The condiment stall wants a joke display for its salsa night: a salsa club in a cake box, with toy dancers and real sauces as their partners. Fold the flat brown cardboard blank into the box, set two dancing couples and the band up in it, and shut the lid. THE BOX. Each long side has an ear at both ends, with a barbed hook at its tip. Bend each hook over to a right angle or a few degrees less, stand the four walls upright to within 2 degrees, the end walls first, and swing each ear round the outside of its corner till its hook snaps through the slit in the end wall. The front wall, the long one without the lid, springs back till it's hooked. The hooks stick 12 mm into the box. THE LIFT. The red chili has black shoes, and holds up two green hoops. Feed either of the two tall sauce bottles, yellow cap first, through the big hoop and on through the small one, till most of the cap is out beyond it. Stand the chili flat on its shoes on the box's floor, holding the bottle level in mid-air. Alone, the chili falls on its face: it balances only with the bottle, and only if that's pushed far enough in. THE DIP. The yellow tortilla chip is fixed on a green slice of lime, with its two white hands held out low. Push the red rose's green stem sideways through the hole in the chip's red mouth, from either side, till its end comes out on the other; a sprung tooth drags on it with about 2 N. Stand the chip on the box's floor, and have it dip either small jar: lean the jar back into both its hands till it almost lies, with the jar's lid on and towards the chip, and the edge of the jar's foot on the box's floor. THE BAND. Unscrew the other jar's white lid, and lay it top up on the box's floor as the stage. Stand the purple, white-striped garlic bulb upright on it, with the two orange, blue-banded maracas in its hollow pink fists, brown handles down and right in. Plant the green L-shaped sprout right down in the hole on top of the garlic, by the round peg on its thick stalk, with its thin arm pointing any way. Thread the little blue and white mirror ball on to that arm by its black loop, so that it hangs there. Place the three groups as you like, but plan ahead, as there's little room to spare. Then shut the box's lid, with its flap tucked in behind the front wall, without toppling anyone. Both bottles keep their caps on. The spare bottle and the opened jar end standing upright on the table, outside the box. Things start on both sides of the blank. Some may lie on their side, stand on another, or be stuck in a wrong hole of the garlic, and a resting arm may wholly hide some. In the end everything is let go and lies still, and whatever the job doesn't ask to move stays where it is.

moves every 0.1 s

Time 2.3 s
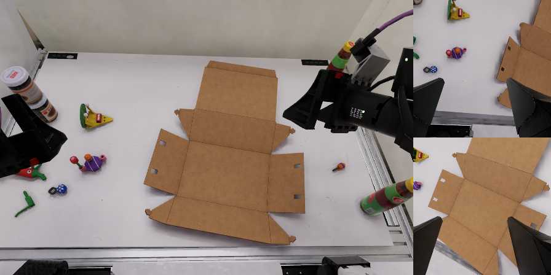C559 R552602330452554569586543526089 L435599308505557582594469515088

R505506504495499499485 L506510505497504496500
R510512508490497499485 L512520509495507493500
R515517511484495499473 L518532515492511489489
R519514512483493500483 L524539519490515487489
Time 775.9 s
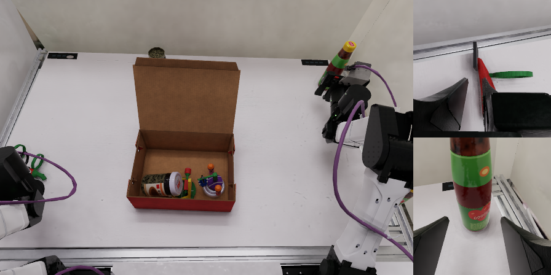C559 R615653403524502597597503476071 L372660318414533539530472591022

R501504500 L497496498501497502500
R501504500 L497497498500497502500
R500504500 L498498497
R500504500 L498499498
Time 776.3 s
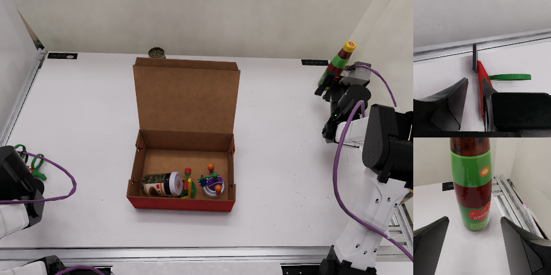C559 R615653403524502597597503476071 L372659318413532538530472591022

R501504500 L499500497
R501504500 L499500498
R501504500 L499499498
R500504500 L499499498
R500504500 L499499498
R500504500 L499499498
R500504500 L499499498
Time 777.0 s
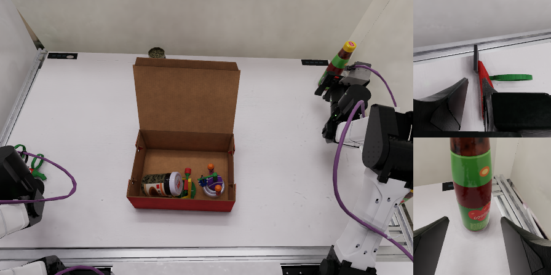C559 R615653403524502597597503476071 L371660318413532537529472591022

R500504500
R500504500
R501504500
R500503500
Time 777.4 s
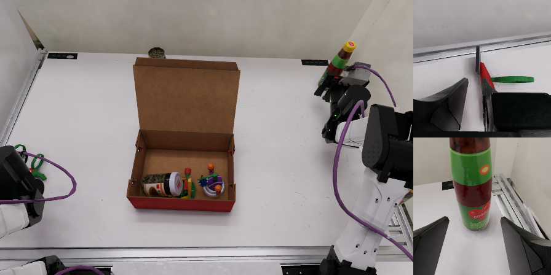C559 R615654403524503597597503476071 L371659318412531536528472592022

R500502500
hold
hold
L493503504500501499500
L487505507501502499500
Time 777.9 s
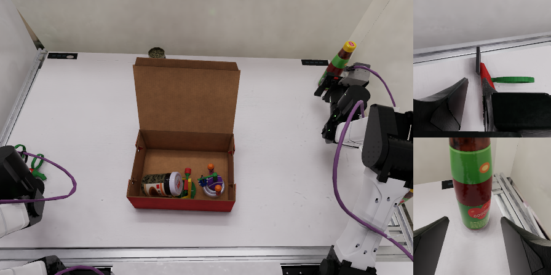C559 R615655403524503597597503476071 L370660318412531536528473592022

L487505508
L487503509502503499500
L490500512503504500500
L490499513504504500500
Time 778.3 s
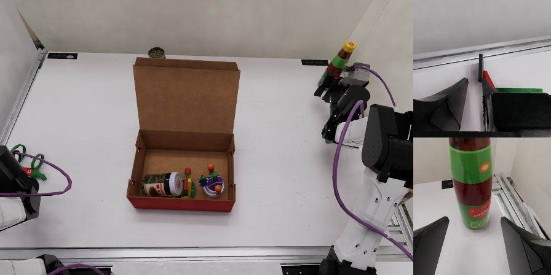C559 R615655403524503597597503476071 L366662319412532535527473593022

L493500510503504500500
L494499508503503500500
L494498509503503500500
L494499508502503499500
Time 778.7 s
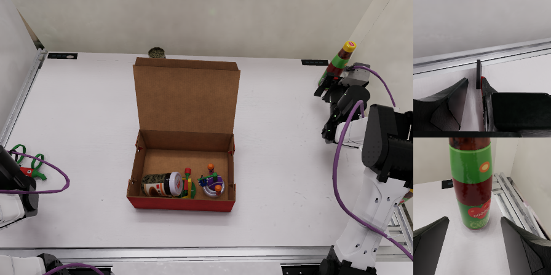C559 R615655403524503597597503476071 L364663320412531536528473592022

L494500508502503499500
L494501507502503499500
L495501507502503499500
L497501505
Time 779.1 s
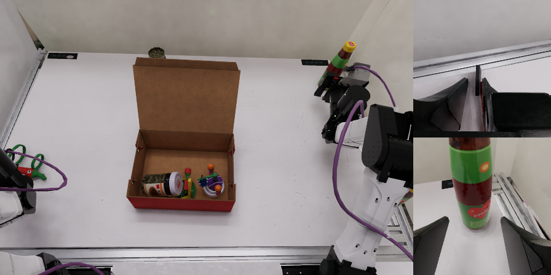C559 R615655403524503597597503476071 L362663321412532536528472592022

L499499505
L500498505
L500498504
L500499504
L500499504
L500499503
L500499503
L500499503
L500499503
L500499503
L500499503
L500499503
L500499503
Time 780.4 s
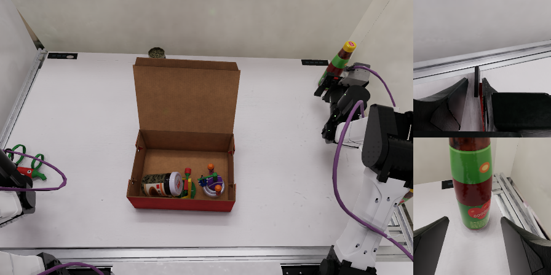C559 R615655403524503597597503476071 L362663321413531537528472592022

L500499503
L500499503
L500499502
L500499502
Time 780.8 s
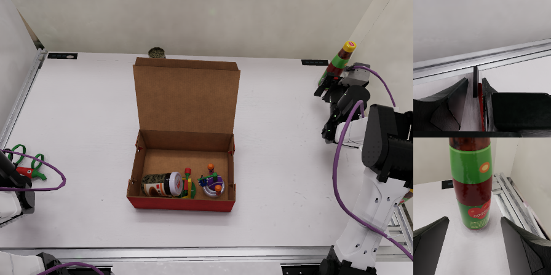C559 R615655403524503597597503476071 L362663322413532538529471591022

hold
hold
L500499501500500500478
L500499500500500500478
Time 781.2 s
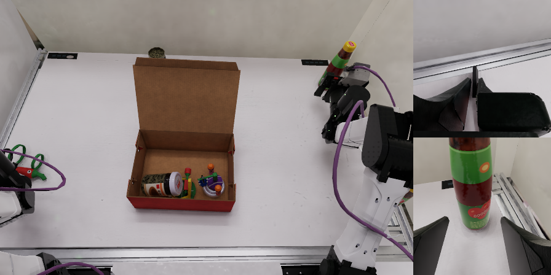C559 R615655403524503597597503476071 L362663322413532539530471591009

L500499500500500500487
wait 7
R504499508
R507499515
R507499516
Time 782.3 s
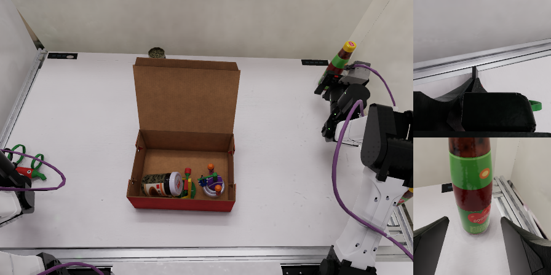C559 R616653406524501597597502476071 L362663322413532539530471591005

R506502516
R505505512
R505505513
R504506509
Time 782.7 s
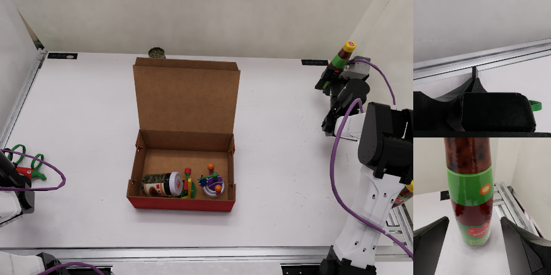C559 R617653410524500597597502477071 L362663322413532539530471591005

R504506508
R504506508
R504505508
R505504508
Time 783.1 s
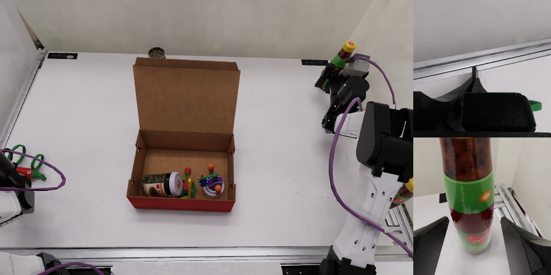C559 R617653412524500597597502476071 L362663322413532538530471591005

R505504508
R504504507
R504505504
R503505502
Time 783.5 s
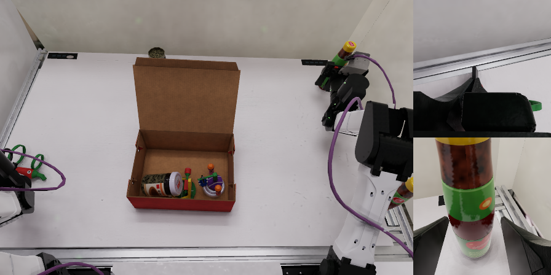C559 R618653414524501597597502476071 L362663322413532538530471591005

R503505501
R503504501
R503504501
R503503501
R503503501
R503503501
R503503501
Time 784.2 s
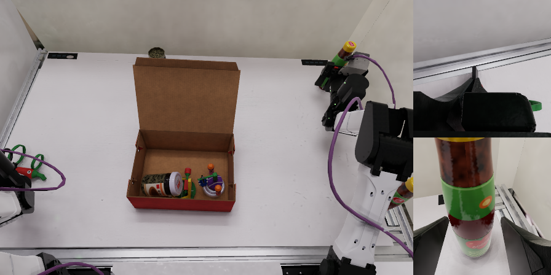C559 R618654414524501597597502476071 L362663322413532538530471591005

R503503501
R503503501
R502503500
R502502500
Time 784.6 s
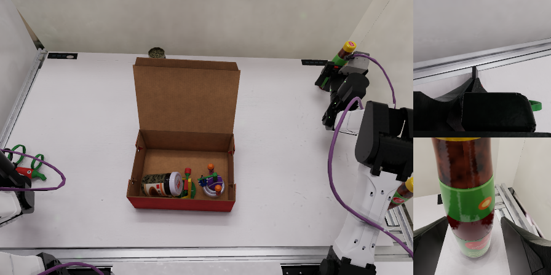C559 R618654414524502597597502476071 L362663322413532538530471591005

R502501499
hold
hold
hold
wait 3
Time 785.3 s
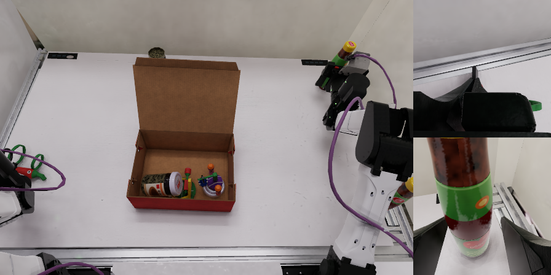C559 R619654414524503597597502476071 L362663322413532538530471591005

hold
hold
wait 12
R499500500501500500460
R500500500501500500460
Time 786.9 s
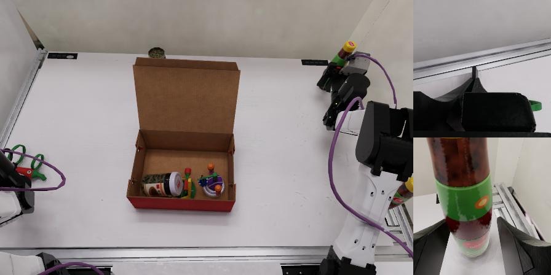C559 R618654414523503597597503477056 L362663322413532538530471591005

R500500500501500500460
R501500500501501500460
R501500500501501500460
R501500500501501500460
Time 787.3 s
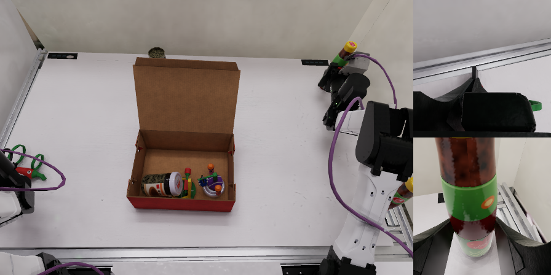C559 R618654414522503597597503478051 L362663322413532538530471591005

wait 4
R501489500 L500490500
R501478500 L500479500
R501468499 L500471500
R501457499 L500469501
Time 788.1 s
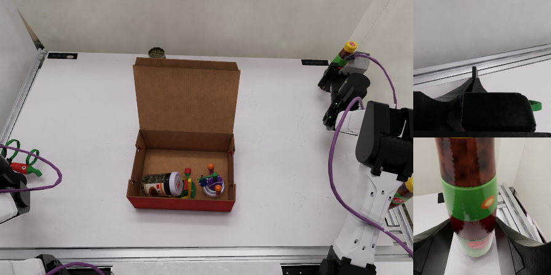C559 R618654414522504597597503477051 L361654323413528540531467589005

R501452499 L501480499496500498496
R501447500 L502492496493500497496
R501448501505500499490 L503504495492500496496
R501448502507500498490 L502508496493500497496
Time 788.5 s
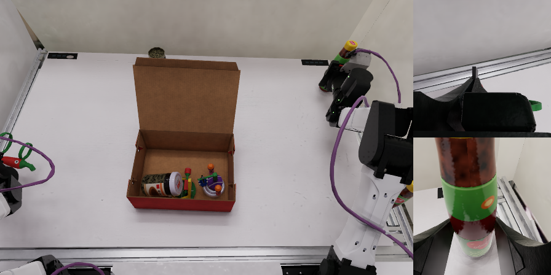C559 R618654413523511597597503477051 L361648323413528540530468590005

R501448503509500498490 L501508498495500497496
R501448503509500497490 L501506499496500498496
R501448503510500497490 L500505499497500499496
R501448503510500497490 L500504500497500499496
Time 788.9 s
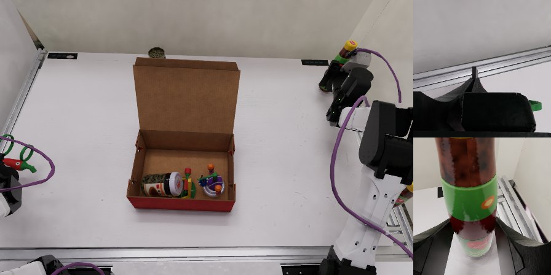C559 R618654413523512597597503477051 L362649322413530539530469590005

R501448503510500497490 L500503500
R501448503510500497490 L500503500
R501448503510500497490 L500503500
R501448503510500497490 L500503500
R501449504511500497490 L500503500
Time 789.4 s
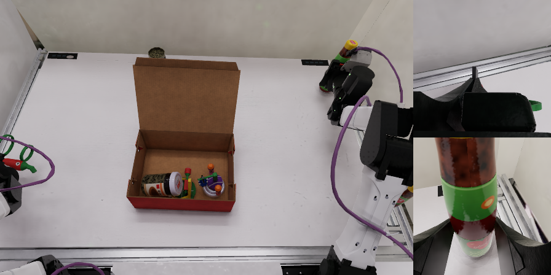C559 R618653413523513596597503477051 L362650322413530539530469590005

R501451505512500497490 L500503500
R502457505511500497490 L500502500
R502462505510500497490 L500502500
R502463505510500497490 L500503500
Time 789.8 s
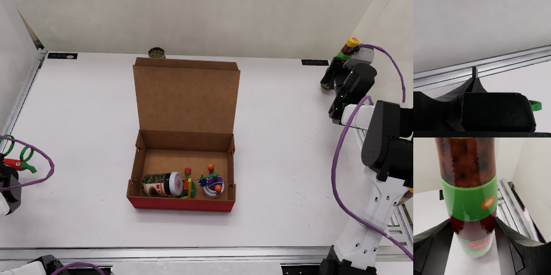C559 R618651413523513597597503477051 L362650322413531539530470591005

R501462505510500497490
R502462505511500497490
R501462505511500497490
R502461505511500497490
R502461505511500497490
R502461505511500497490
R501461505511500497490
R502461505511500497490
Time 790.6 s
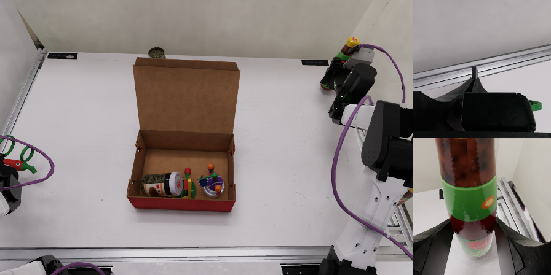C559 R618651413523513597597503477051 L362650322413531539530471591005

R501462505511500497490
R502463505511500497490
R501464505510500497490
R502464505510500497490
R499451500510498497490 L507486504500502499496
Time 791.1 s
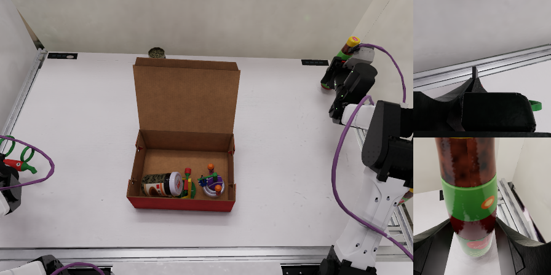C559 R618651413523513597597503477052 L362650322413532539530471591005

R497438494509496496490 L514474507500504497496
R493433483508491495490 L526471513500508495496
R489436473506487494490 L537473516501512493496
R487453467503484493490 L543488516499514490496
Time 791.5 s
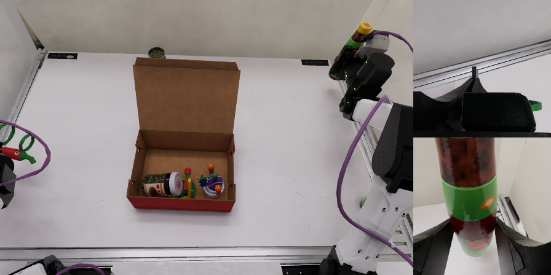C559 R617633408518506598598501482051 L367640327417531545536469588005

R483473465499482494490 L546499514496515488496
R479490465495481494490 L548500515496515487496
R476499466493480495490 L548496515498515487496
R473499465494479495490 L549492513498515487496
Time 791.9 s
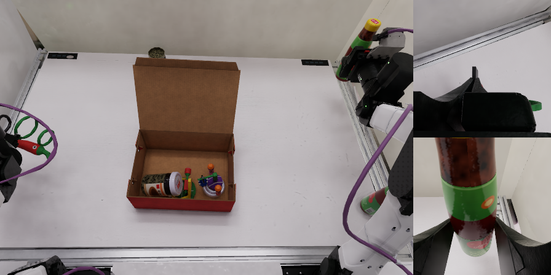C559 R613626398504508600600496496051 L380638332427540555546469583005

R472494464496479495490 L549490511498515486496
R472492465497479495490 L548491509498515486496
R471492465497479495490 L549490506498515486496
R469495465497478495490 L551491503497515485496
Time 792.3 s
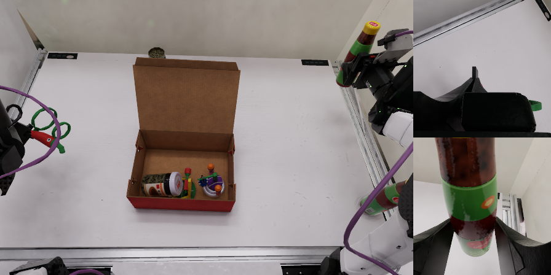C559 R607620388488511599599493513051 L393633337440548564554465577005

R469501465496479495490 L550491501496514486496
R467507464495479496490 L551489500496514485496
R466511464495478496490 L551489496496514485496
R467513465494479497490 L549490494495514485496
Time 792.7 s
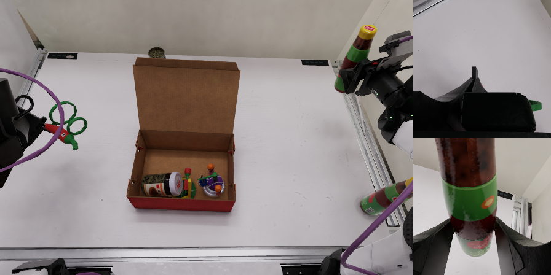C559 R600617378473513595595488529051 L406628339454555570560461570005

R466515465494478497490 L551489491494514485496
R465516464494478498490 L552488489494514485496
R465518464494479498490 L551488488494513485496
R463520463494478499490 L550490484492513485496
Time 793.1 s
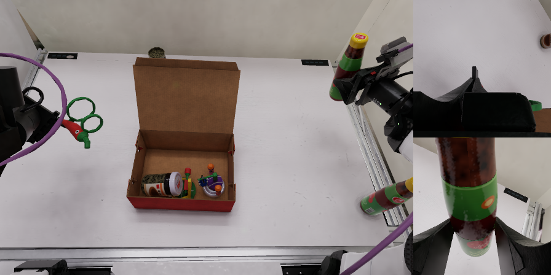C559 R592615369458516589589485544051 L420622338470561573565457563005

R461521463494478499490 L549491481491512485496
R461522464494478500490 L549492481490512485496
R461524463493477500490 L550493479489512485496
R459525462493477501490 L549495477488512486496
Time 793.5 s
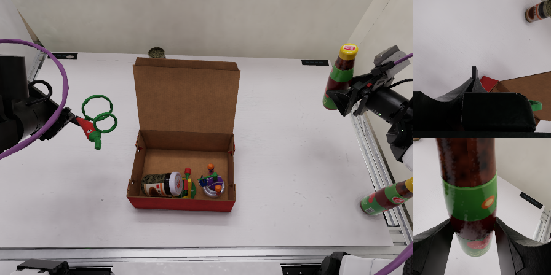C559 R584615359446518582580482557051 L433616335486567573567453557005

R458526462493476501490 L548495475488512486496
R457528460492476502490 L548494472487511486496
R456528460492475502490 L547494470487511486496
R455528460492475503490 L547494469486511486496
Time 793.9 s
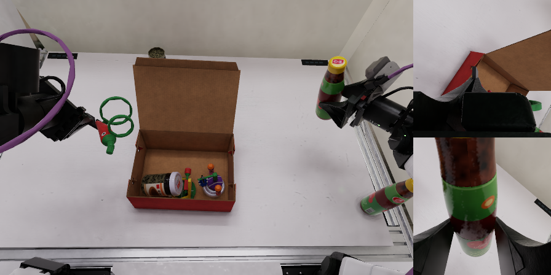C559 R576616351435521573570478568051 L447611330501573569569450552005

R454529458492475503490 L546495467485510487496
R454529457491475504490 L545494465484510487496
R454528456491475504490 L545494464484510488496
R454527455491474505490 L543495462484510488496
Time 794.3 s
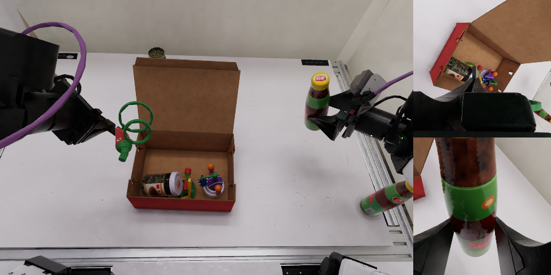C559 R567618342425525562557475578051 L460607323516578561570448549005

R454525454491474506490 L542495461483510489496
R455523453491474507490 L541496460482509489496
R455519453492474507490 L541496460482509490496
R455515452492474508490 L541497459481509490496
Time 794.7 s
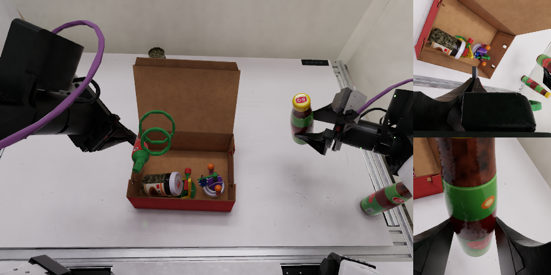C559 R558623333418530548542475587051 L472603314529582550571447547005

R455511453493474509490 L539497458481508491496
R456505452494474510490 L539497458480508491496
R456500452494474510490 L539498458479508492496
R458497454494476511490 L537499459479508492496
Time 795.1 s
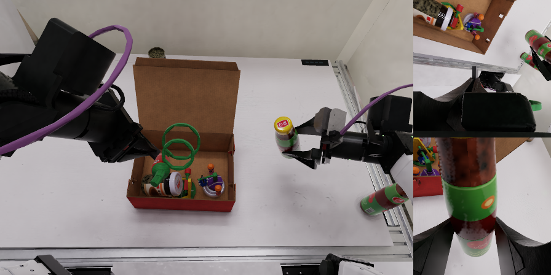C559 R549627323412536531523473594051 L484601305539585536571448546005

R458495452493476512490 L537501460478508493496
R458495451492476512490 L538502459478508494496
R462493453491478513490 L534502462479508495496
R462491453491478513490 L536504462478508496496
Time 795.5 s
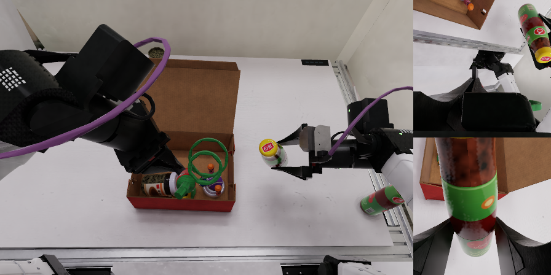C559 R541628313409538514502470595051 L496602297546587519573451547005

R465490454490480512490 L533505465478507496496
R467490456489481512490 L531504466479507497496
R474489464488487512490 L521503472483505497496
R478489468487489512490 L517502475484504498496
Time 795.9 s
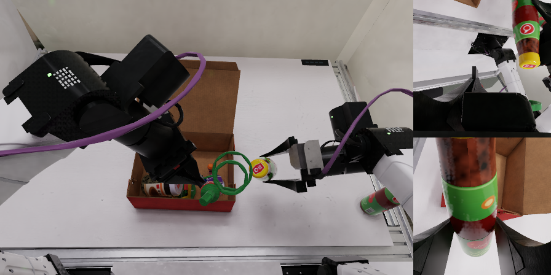C559 R535627305408539501487467594051 L505603292548587505575455548005

R480490470487491511490 L514502478486503498496
R480491470486490511490 L515503479486504499496
R481492471485491510490 L514504479486504500496
R484493473484492510490 L512502481487503500496
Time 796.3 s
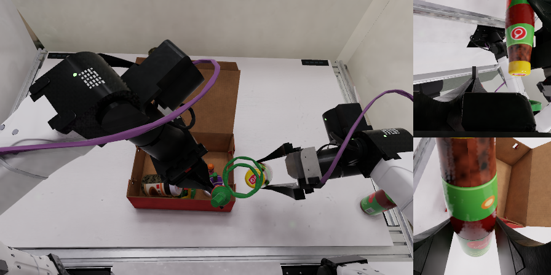C559 R532627301408539495480465592052 L510605290549587498577458549005

R486493476484494510490 L508501482489503500496
R486493477484494509490 L506501482489502500496
R486493477484494509490 L506501483489502500496
R485493476485493509490 L507502483488502500496
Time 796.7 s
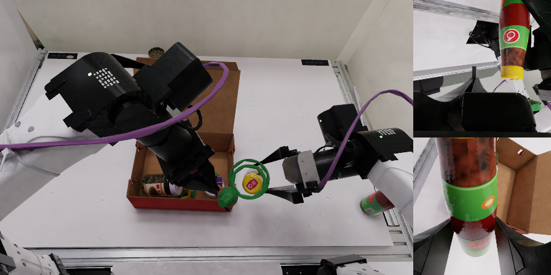C559 R530627299408539491476465591052 L512605289549587494577459549005

R487493477485494509490 L507502484489502500496
R489493479484496508490 L504502484490502500496
R491493481484497508490 L502500485491502500496
R492494483483498508490 L501498485492501500496
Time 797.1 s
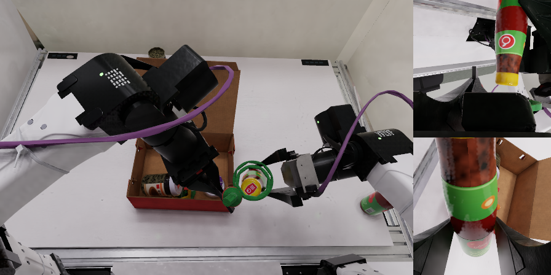C559 R529626298409539489474464589052 L513606288549587491578461549005

R492495483483498508490 L500498486492501500496
R492495484482498508490 L500499486493501500496
R492495484482498508490 L500499486493501500496
R492495484482498508490 L500499487493501500496
R492495484482498508490 L499499487493501500496
R492496484482498508490 L499499487493501500496
R492495485483498508490 L499499487493501500496
R493494486485498508490 L499499487493501500496
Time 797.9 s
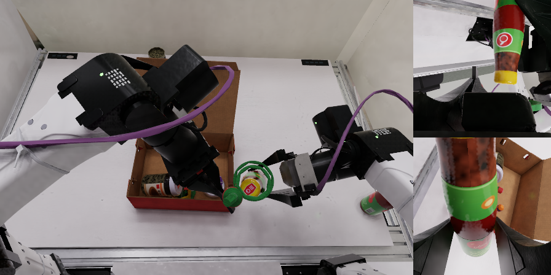C559 R529627297409539487473467591052 L513606288550586491578460549005

R493492487487499509490 L499499487493501500496
R493491487488499509490 L499500488493501501496
R493491488488499509490 L499500490494501501496
R493491488488499509490 L498501493496500501496
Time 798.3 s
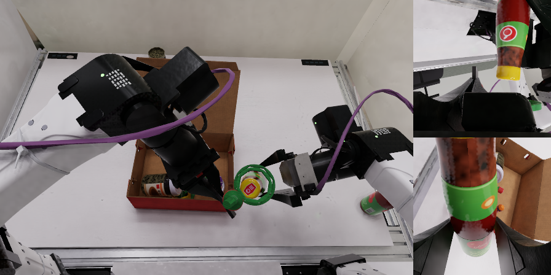C559 R529627297409539487473467591052 L514605285550586487578462550005

R493491487488499509490 L499501496
R493491487488499509490 L499502497
R493491487488499509490 L499502498
R493491487488499509490 L499502498
R493491487488499509490 L499502498
R493491487487499509490 L499502498
R493491487487499509490 L499502498
R493491487487499509490 L499502498
R493491488488499509490 L499502498
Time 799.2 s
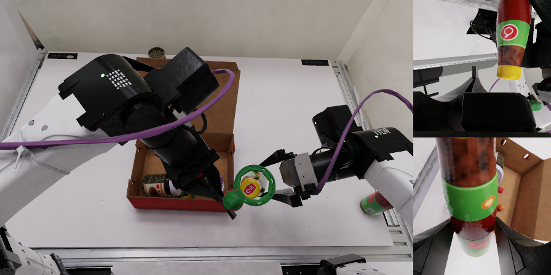C559 R529627297409539487473468591052 L514605285550585486578463551005

R493491488488499509490 L499502498
R493491488489499509490
R493491489490499508490
R493491490490499508490
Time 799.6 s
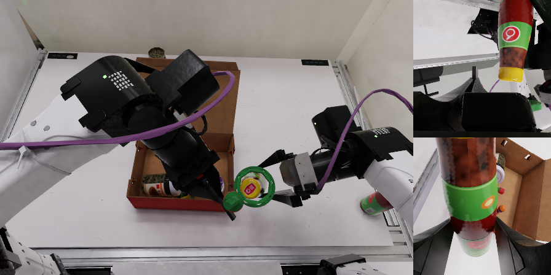C559 R529627297409539486473469591052 L514606285550586485578464551005

R493491490490499508490
R494491490490499508490
R494491490490499508490
R494491491490499508490
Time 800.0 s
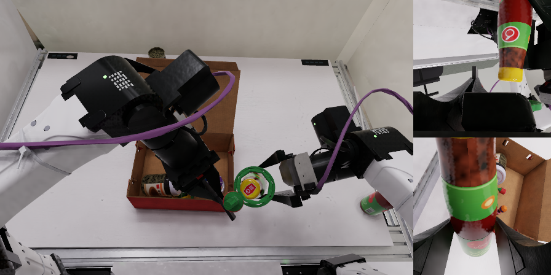C559 R529627296409539486473470592052 L514606285549586485578464551005

R493491491491499508490
R493490492492499509490
R493490492492499509490
R494490492492499509490
R494490492492499509490
R494490492492499509490
R494490492493499508490
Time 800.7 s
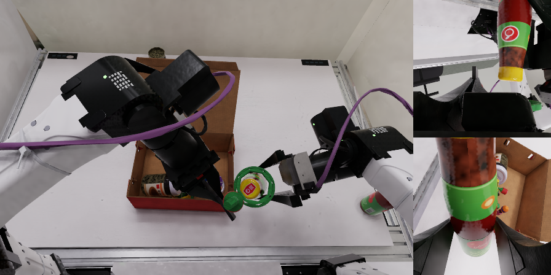C559 R529627296409538485473471592052 L514606285549586485578464551005

R493490492493499509490
R494489492493499509490
R494489492493499509490
R494489492493499509490
R494489493493499509490
R493489493493499509490
